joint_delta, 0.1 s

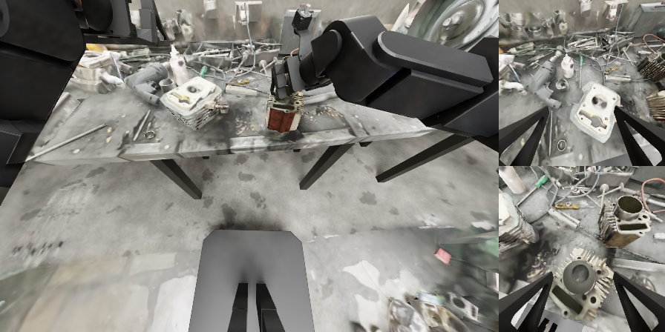R joints -77 33 79 -117 -68 -57 65, 594 -75 112, 60 27 -75, 41 -91 1, 93. L joints 61 -48 -41 120 47 46 -89, 592 260 209, 76 -7 -65, -9 -100 1, 99. Torso joints 100. Base. Camera 215 24 333, 50 1 -87, 2 -100 1

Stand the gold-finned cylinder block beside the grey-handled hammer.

R507500502507501505493501 B500500500
